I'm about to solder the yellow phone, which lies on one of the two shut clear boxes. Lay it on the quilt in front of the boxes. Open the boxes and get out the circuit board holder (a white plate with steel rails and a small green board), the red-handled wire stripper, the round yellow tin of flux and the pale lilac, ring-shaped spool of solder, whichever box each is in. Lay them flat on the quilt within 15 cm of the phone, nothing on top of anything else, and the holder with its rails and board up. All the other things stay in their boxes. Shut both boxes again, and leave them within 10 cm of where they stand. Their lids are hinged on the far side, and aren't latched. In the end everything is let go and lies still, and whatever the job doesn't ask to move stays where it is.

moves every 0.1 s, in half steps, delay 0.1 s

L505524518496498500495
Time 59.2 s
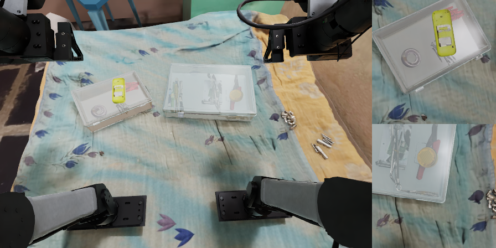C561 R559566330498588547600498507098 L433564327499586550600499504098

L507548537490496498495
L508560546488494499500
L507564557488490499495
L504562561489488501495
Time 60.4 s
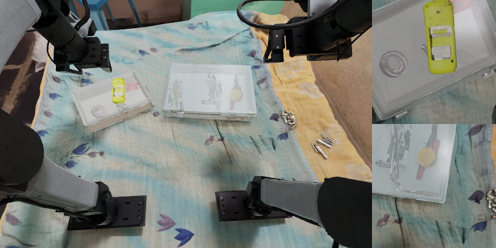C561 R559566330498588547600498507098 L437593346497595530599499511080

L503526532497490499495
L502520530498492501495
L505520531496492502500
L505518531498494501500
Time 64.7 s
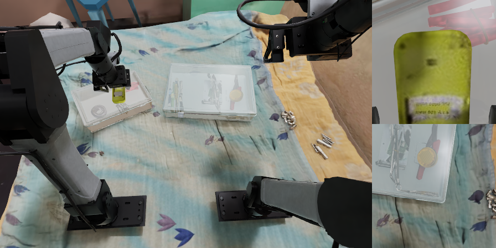C561 R559566330498588547600498507098 L439628360495597524598501517075

L501514488
L501514488
L501514488
L501514488
L501514488
L500512491
L500506496
L499504498
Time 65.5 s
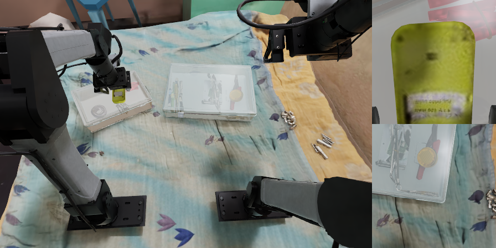C561 R559566330498588547600498507098 L439629359495597523598501517075

L501504497
L501504497
L499504498
L499504498
L499504498
L499504498
L499504498
L499504498
L501504497
L501504497499500498460
L501504497499500498460
L503502496498500496460
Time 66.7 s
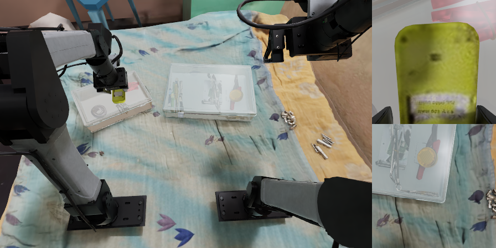C561 R559566330498588547600498507098 L438630359494597523598502518051

L503502496498500496460
L503502496498500496460
L505502497498500496460
L516464487498508496490
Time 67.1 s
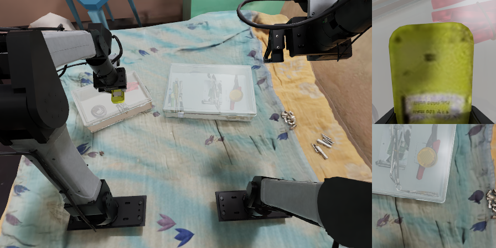C561 R559566330498588547600498507098 L438630359494597523598502518046

L525426478498516496490
L544426462499532498490
L560428454504546498490
L569442451508556498490
L569464442504560498490
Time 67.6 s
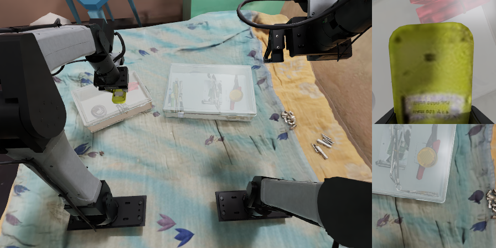C561 R559566330498588547600498507098 L444624354497598522600502505046

L568478443502560499490
L568480448504562498490
L568476449506562499490
L569472451508562498490
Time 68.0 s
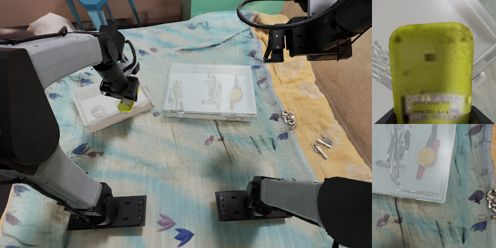C561 R559566330498588547600498507098 L454624344502598519597502477046

L571472455510562497490
L569472456509562495490
L569476454509562495490
L569476454507562496490
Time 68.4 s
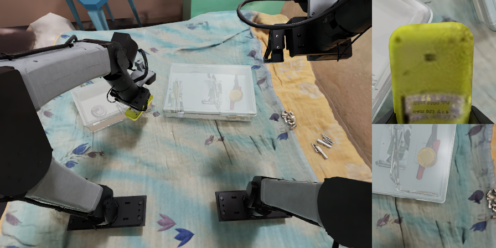C561 R559566330498588547600498507098 L464623336508598518586502450046

L569476451507562496490
L571476450506562495490
L568478445504562495490
L568480443504560495490
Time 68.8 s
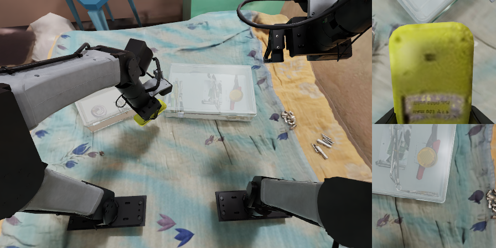C561 R559566330498588547600498507098 L474623329513598516568503427046

L567480441503560496490
L567480441503560496490
L567484441502560495490
L566488440502560495490
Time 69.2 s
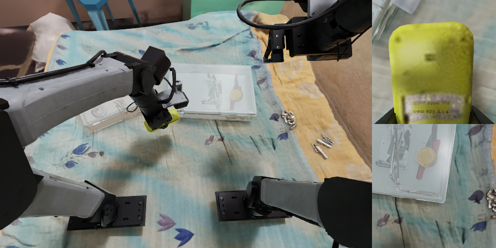C561 R559566330498588547600498507098 L485623321516598512544504410046

L563504439502558495490
L562518441502556495490
L548516458501542493490
L539530476503530492490
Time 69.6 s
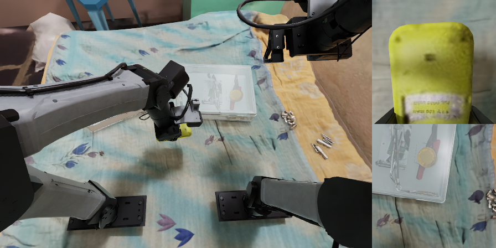C561 R559566330498588547600498507098 L493626311517598506517503402046

L534550487503520492490
L531570486501518493490
L529554492503514492490
L530542502505510488490
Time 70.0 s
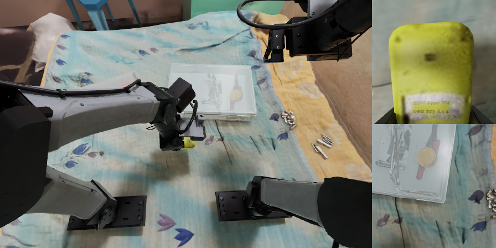C561 R559566330498588547600498507098 L495637307516599503508502400046

L530534510507508487490
L526538507505506488490
L523534502502506490490
L523524502502506490490
